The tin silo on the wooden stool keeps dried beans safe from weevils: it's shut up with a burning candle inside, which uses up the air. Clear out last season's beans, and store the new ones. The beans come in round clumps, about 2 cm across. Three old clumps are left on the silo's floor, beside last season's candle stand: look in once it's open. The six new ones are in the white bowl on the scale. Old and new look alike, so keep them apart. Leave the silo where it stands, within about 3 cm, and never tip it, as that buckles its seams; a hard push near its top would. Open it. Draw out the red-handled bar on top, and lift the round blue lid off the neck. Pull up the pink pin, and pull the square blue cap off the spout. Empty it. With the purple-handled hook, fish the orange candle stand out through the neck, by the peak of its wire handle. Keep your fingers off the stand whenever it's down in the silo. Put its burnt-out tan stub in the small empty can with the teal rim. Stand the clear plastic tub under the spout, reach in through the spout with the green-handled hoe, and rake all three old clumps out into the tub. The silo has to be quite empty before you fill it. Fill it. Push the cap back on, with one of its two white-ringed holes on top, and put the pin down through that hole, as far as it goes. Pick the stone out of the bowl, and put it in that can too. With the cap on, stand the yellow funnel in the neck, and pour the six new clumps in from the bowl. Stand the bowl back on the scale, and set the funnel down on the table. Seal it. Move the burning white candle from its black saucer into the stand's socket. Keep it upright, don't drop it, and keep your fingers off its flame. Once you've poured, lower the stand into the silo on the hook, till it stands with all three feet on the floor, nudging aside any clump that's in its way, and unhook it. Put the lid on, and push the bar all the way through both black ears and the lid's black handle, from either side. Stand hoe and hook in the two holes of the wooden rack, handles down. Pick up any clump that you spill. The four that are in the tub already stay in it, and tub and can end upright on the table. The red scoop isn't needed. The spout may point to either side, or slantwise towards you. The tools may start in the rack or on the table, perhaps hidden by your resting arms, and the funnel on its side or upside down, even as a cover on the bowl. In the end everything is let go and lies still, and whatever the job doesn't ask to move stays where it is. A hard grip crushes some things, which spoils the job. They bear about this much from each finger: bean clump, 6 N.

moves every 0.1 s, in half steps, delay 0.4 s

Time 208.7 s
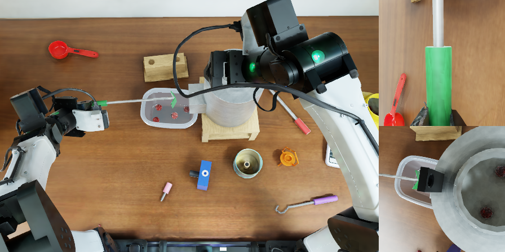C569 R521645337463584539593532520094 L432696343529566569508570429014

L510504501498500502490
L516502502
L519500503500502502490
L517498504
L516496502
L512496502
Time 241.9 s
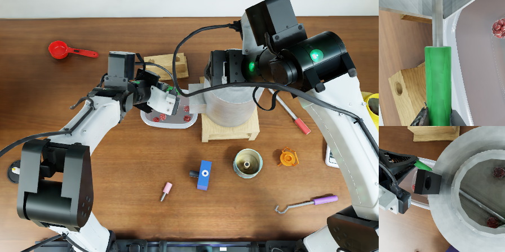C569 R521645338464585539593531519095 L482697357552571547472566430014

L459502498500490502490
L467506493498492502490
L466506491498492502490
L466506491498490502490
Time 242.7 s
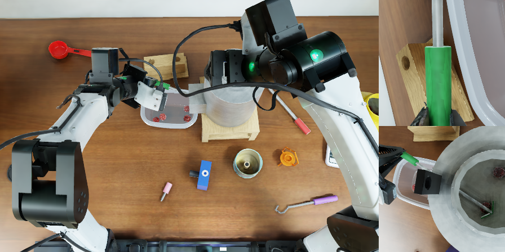C569 R521645338464585539593531519095 L475696360550569551474569432014

L472500490500492502490
L474500489500492502490
L476500489500494502490
L478500489498494502490
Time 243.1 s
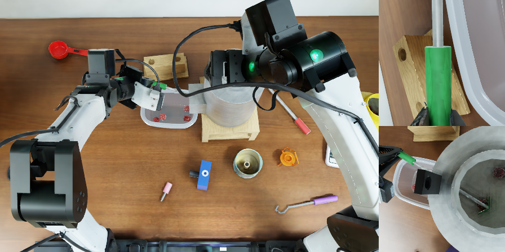C569 R521645338464585539593531519095 L473697360549570552476568431014

L478498489501494504490
L478498489501494504490
L478498489501494504490
L478498489501494504490
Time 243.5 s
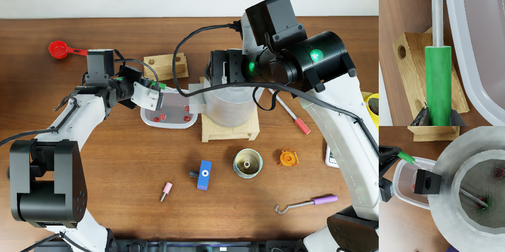C569 R521645338464585539593531519095 L473697360549569552477569431014

L478498489501494504490
L481498493
L485500496
L492502497
L496502499
L496502499
L496502499
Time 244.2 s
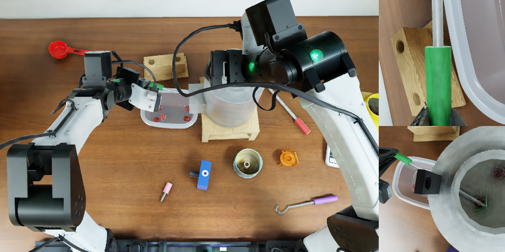C569 R521645338464585539593531519095 L470696359547570554478569431014

L496502499
L496502499
L496502499
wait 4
L492502501498498500490
L486502502498496500490
L484502502
L484502502500494500490
L484502500
L486502500498494500490
L484502502
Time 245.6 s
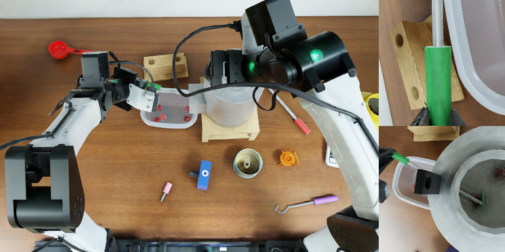C569 R521645338464585539593531519095 L468696359546570555479568430014

L484502502500494500490
L482502501
L482502501498494500490
L482502503
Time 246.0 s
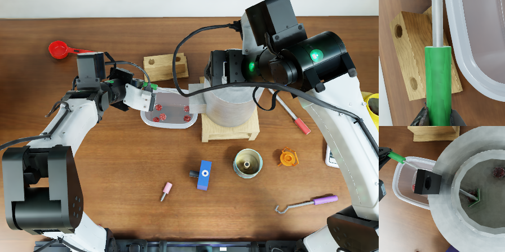C569 R521645338464585539593531519095 L466696359545570556481568430014

L484502502500496500490
L484502500
L484502500500496500490
L486502500
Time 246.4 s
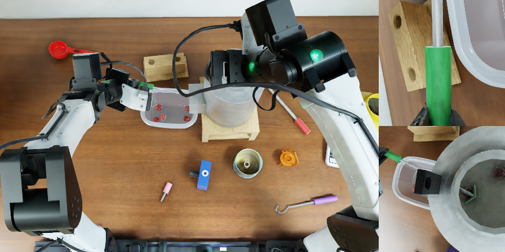C569 R521645338464585539593531519095 L463696359543570557482568429014

L486502500
L484500498
L486502498
L490500497
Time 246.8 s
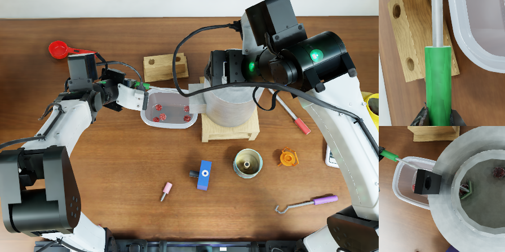C569 R521645338464585539593531519095 L460696359542570558484568429014

L490502497
L492500497
L490500497
L490500497
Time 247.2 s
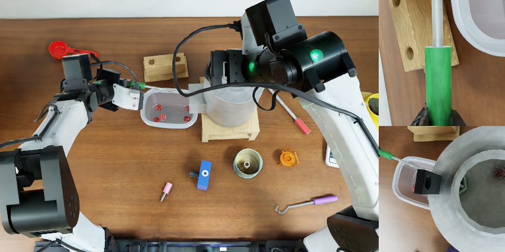C569 R521645338464585539593531519095 L457696360541570559486569429014

L490498499
L490498501
L490498501
L490496503
